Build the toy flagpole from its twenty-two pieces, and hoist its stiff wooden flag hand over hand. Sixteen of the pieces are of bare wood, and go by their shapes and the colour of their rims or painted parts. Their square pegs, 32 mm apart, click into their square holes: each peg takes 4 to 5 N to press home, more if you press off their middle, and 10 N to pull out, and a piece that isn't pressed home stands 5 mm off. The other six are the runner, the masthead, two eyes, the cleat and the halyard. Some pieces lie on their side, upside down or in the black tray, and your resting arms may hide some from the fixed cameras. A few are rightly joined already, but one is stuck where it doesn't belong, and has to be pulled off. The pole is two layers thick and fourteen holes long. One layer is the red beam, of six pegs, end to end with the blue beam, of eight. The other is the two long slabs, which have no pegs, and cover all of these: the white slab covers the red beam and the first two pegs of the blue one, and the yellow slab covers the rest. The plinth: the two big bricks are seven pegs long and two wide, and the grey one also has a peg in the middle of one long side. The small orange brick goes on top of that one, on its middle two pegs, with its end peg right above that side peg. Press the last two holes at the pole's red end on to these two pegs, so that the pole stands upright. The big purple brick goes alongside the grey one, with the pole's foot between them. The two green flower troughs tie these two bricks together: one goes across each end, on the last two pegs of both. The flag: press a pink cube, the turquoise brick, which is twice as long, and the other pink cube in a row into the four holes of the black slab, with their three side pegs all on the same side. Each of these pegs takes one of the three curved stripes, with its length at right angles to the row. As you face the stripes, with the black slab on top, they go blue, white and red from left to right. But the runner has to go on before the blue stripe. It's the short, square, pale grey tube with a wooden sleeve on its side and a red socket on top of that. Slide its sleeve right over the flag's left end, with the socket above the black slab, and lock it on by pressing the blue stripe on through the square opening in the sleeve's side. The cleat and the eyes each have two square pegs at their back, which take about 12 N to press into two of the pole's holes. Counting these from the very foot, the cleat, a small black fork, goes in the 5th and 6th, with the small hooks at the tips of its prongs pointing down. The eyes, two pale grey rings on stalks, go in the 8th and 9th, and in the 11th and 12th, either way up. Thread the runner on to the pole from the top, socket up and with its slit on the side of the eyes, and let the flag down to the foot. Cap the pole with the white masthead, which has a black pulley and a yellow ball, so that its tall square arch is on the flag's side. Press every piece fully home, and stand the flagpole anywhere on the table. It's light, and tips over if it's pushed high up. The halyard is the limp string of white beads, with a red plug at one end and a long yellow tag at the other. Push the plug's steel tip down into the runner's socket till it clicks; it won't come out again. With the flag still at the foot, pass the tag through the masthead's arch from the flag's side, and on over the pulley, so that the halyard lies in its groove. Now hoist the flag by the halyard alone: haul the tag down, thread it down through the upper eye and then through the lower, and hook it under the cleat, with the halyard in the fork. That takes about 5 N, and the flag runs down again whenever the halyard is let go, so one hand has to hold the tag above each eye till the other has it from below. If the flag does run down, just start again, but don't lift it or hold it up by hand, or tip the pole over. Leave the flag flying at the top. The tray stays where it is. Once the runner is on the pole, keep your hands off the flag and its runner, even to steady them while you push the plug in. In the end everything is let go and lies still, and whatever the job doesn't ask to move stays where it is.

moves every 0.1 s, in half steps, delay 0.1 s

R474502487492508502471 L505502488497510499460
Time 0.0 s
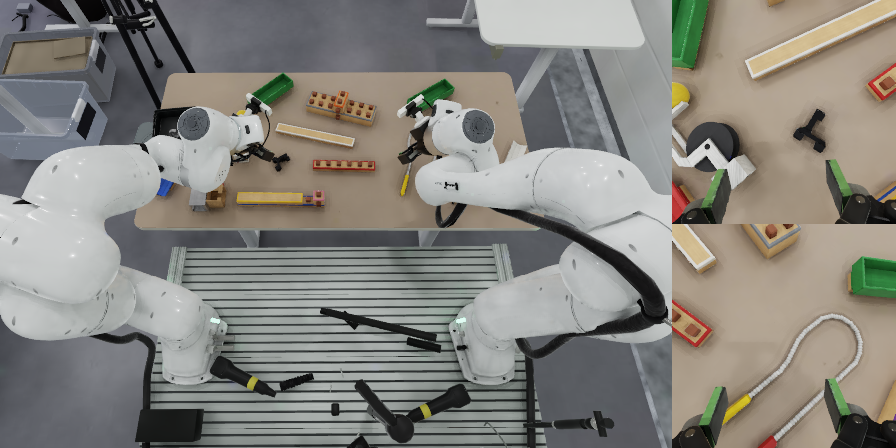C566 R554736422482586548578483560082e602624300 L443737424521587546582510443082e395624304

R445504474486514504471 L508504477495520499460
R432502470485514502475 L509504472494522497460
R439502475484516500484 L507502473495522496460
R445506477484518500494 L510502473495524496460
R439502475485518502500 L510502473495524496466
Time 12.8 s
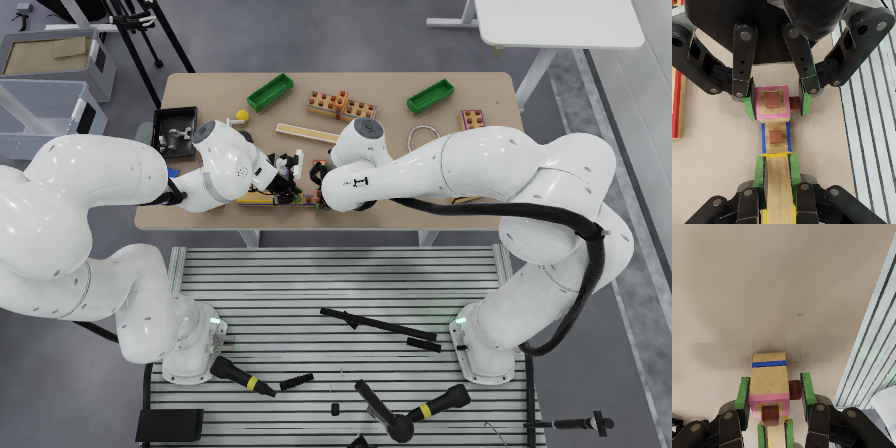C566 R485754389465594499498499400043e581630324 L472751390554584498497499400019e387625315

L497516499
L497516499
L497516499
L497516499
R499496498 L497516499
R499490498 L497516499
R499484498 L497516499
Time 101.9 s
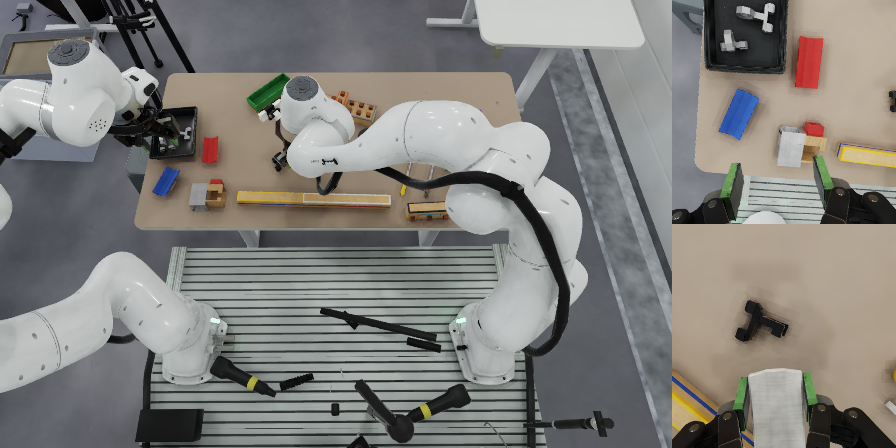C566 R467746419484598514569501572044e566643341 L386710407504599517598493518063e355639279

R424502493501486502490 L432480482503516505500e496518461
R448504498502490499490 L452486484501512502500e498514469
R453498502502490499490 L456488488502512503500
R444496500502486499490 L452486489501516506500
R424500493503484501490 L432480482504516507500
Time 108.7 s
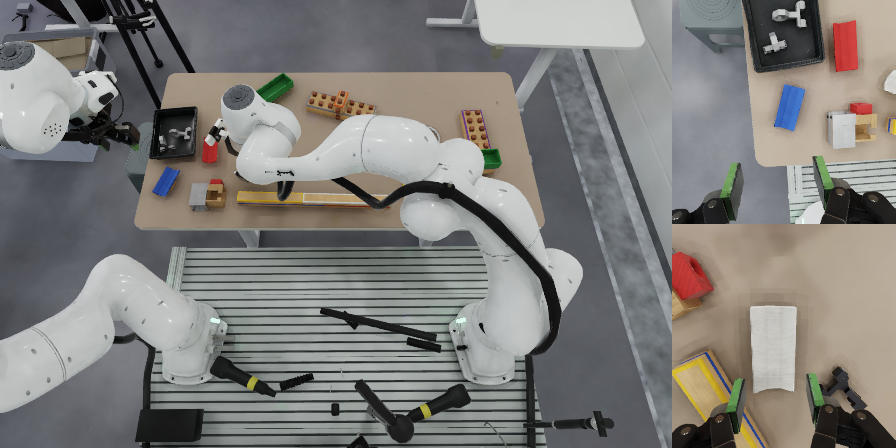C566 R441748410492599509537494593053e549661346 L365705402500598519600500499062e352645270

R563494473496490477500
R559500475494488478500
R564502474494488478500
R563498473494488478500
R563496473494488478500
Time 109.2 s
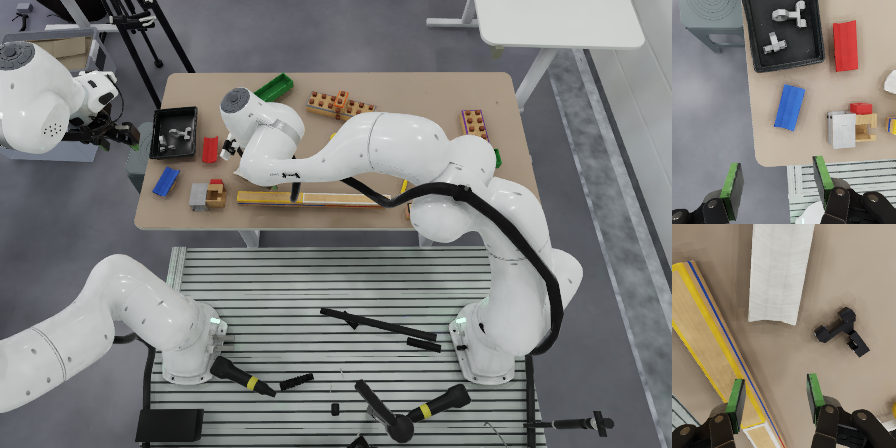C566 R458747403513599505526491596054e552655343 L365705402500598519600500499062e352645270

R563498473493488476500
R559500475494488478500
R559498475492488479500
R563498473492488479500
R558496476492490479500
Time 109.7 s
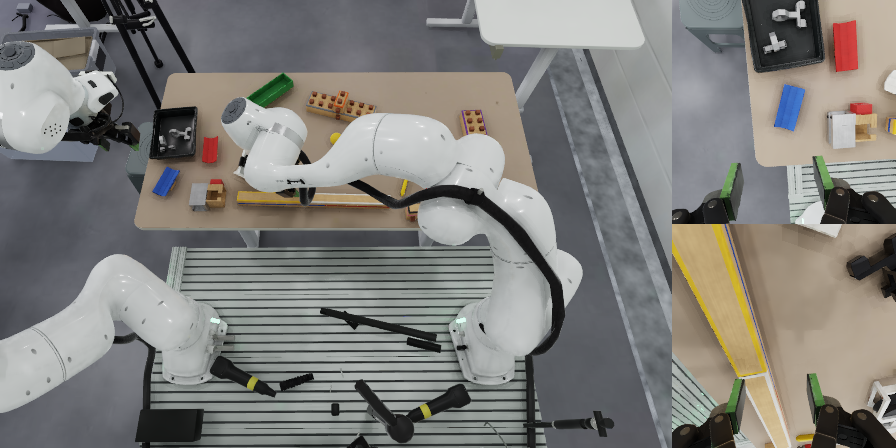C566 R474747396533594502513493599054e554651340 L365705402500598519600500499062e352645270

R533498485496494489500
R523498489495494491500
R528498488495494491500
R531498486496496489500
R522498490496496493500
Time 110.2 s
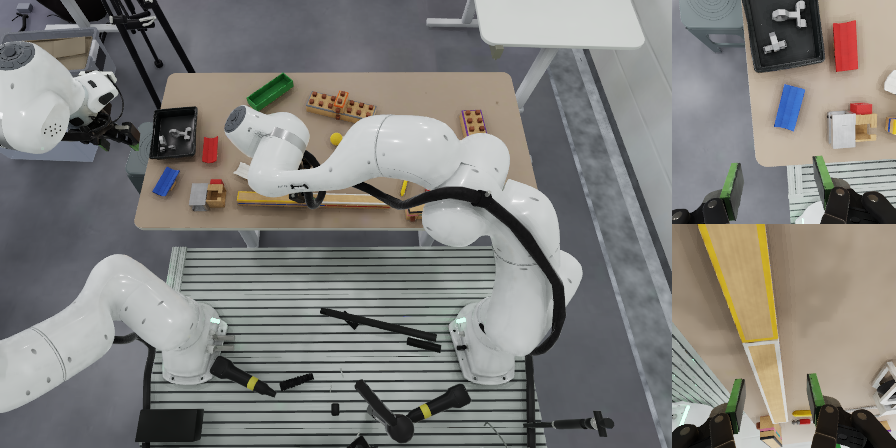C566 R484747392544590500507496600054e555650339 L365705402500598519600500499062e352645270

R516500491496496493500
R514498492497496495500
R514498492497496495500
R512498493
R515498494497498495500
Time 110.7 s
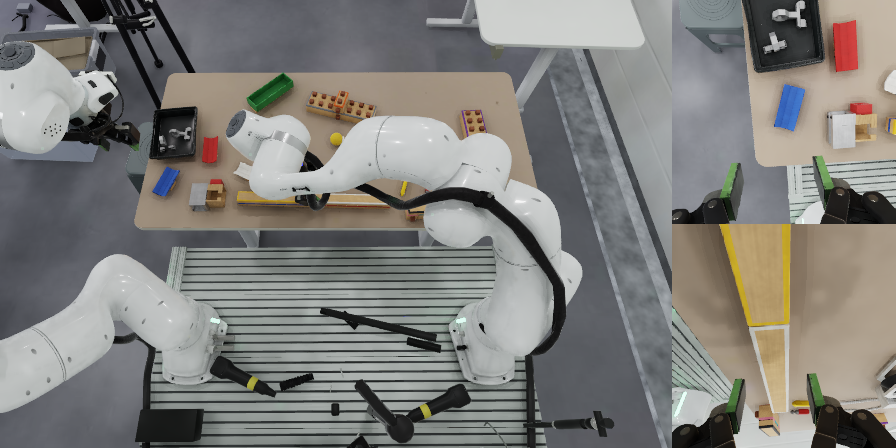C566 R488747390549587499504498600054e556649338 L365705402500598519600500499062e352645270

R511498496
R505500497
hold
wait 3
R510520501
R519534501
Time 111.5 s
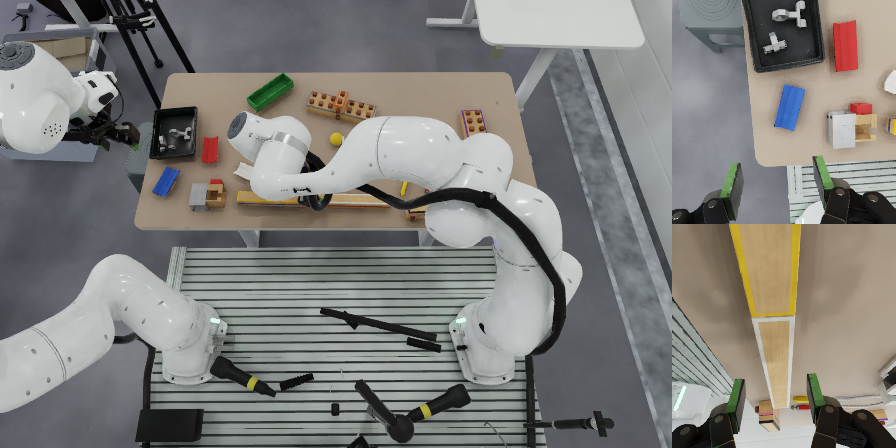C566 R490747389551586499504499600054e556648338 L365705402500598519600500499062e352645270

R520536502
R515524503
R510516501
R512518500
R508516502
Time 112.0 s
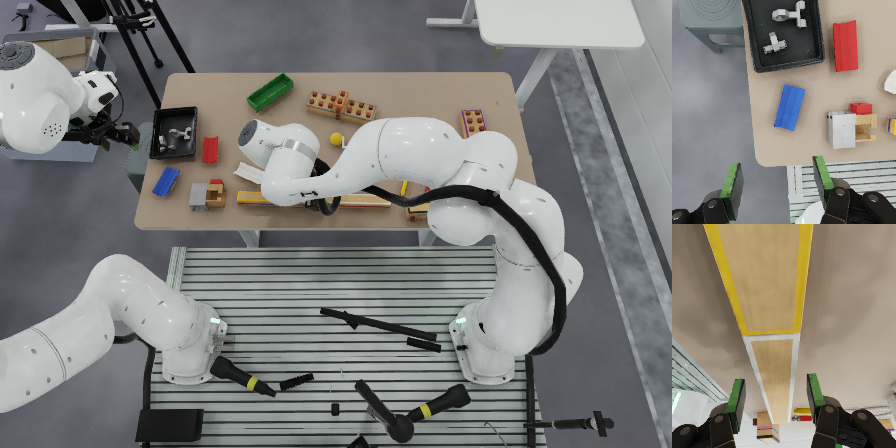C566 R495754389550586498503500600054e557648339 L365705402500598519600500499062e352645270

R504508500
R504508500
R507510500
R507514500
R505512501
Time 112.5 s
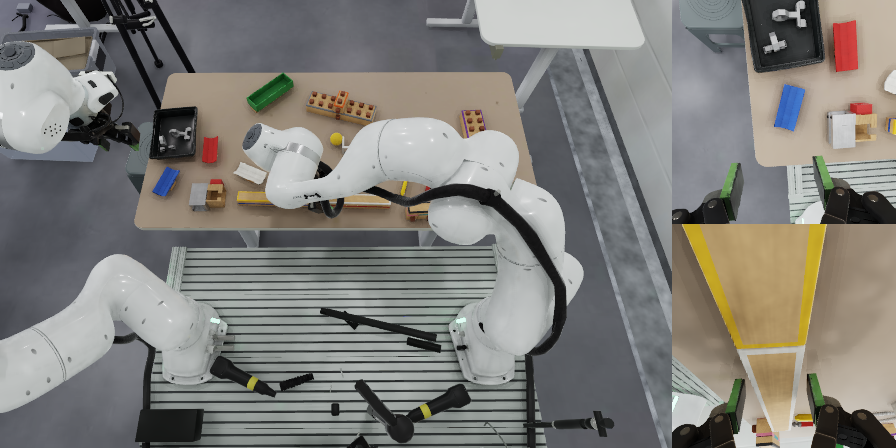C566 R496757389550586498503500600054e558648339 L365705402500598519600500499062e352645270

R503506501500500500460
R501502502500500500460
R501500502500500500460
R500500500500500500460
R500500500500500500468
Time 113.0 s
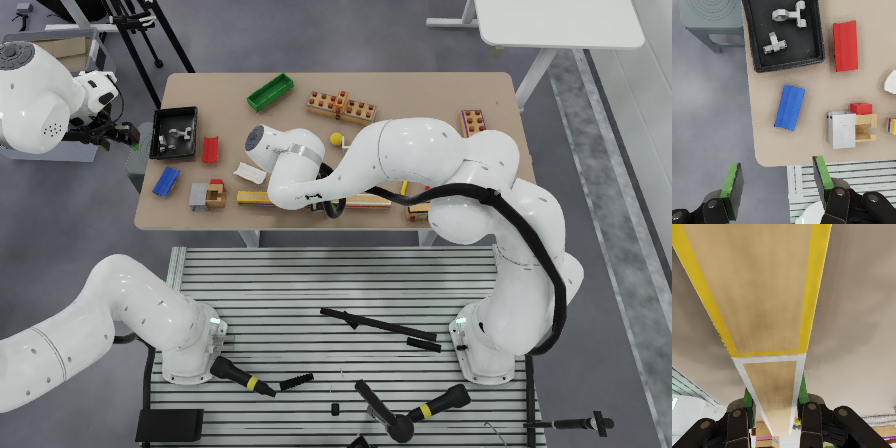C566 R497758389550586498503500600032e558648339 L365705402500598519600500499062e352645270

R500500500500500500468
R500500500500500500468
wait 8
R501482502503502501490 L514506508499506498519
R499468503505504501490 L528508516499510498519
R501460502505504501490 L531510521498512497518
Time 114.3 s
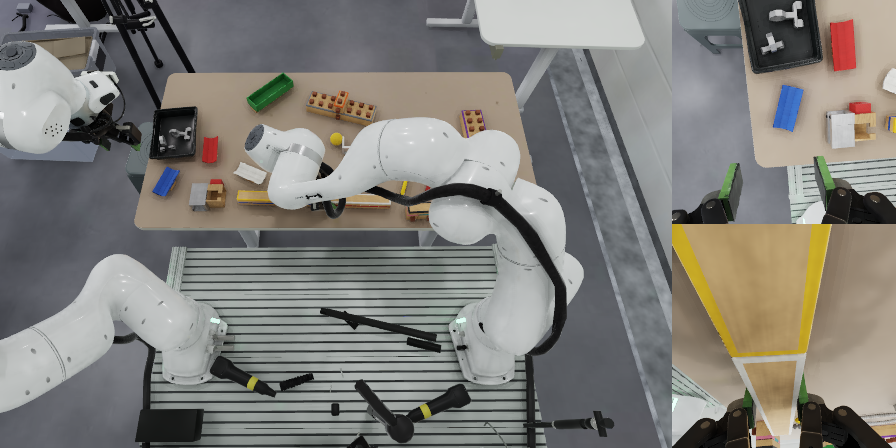C566 R497757390550587499504499600032e558647339 L367705402501598519600500496068e352644271

R501470497 L522508517498510497509
R501482497502502499490 L514504513498506497500
R500484500 L512504509499504498500
R500482500503502501490 L512504509497506499500
R500482500 L512504509497506499500
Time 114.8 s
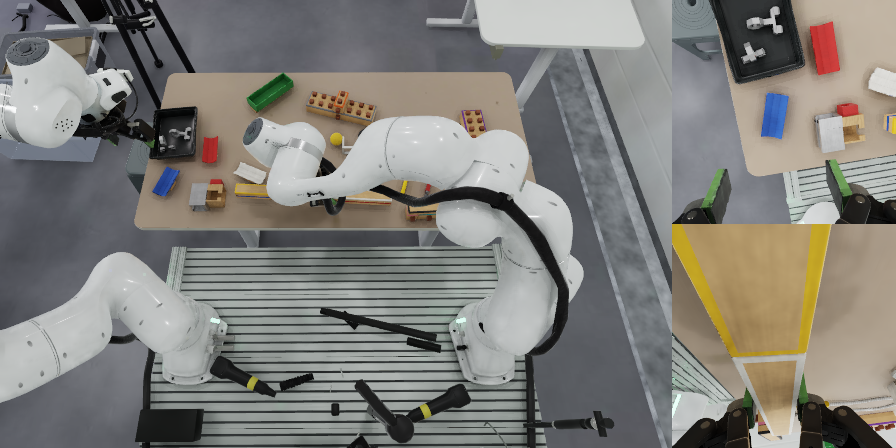C566 R497750390549587501506496600032e560644337 L372707405504598518599498489082e351643275

R500484500503502501490 L510502510
R500484500 L512502509499504498500
R500488500 L507502508
R501494497 L502502503
hold
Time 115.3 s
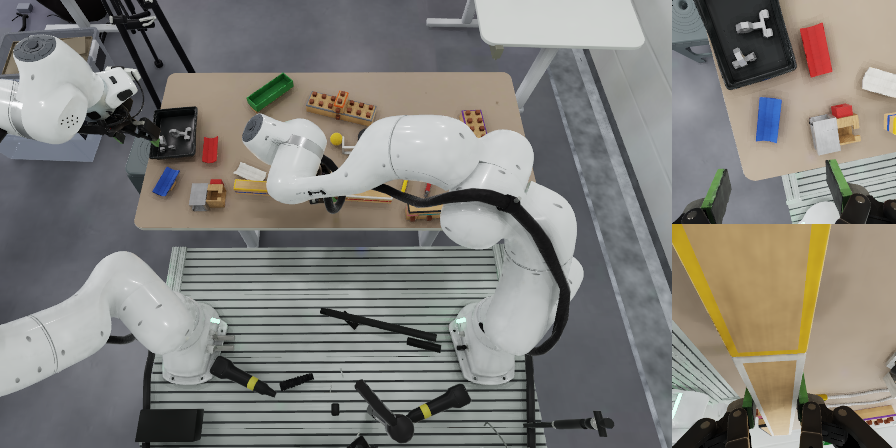C566 R497747390549587502507494600032e561643336 L375708407506598517599497486082e351642278

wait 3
L498496501e507496500
L496488498e520490491
L495476491503500501500e541482479
L495470487504500502500e563476468
L496470486505500504500e579472468
